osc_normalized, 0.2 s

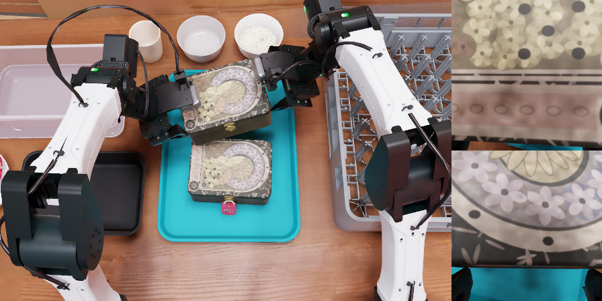R 447 -58 147, 0 58 -81, 97 21 15, 79. L 404 134 126, 17 -51 -84, -98 -20 -7, 78. Camera 27 34 911, 36 1 -93, -3 -100 -2

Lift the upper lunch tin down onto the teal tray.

[0.074, -0.033, -0.069, -0.005, 0.021, -0.082, -0.70, 0.137, -0.053, -0.046, -0.021, -0.008, -0.102, -0.67]
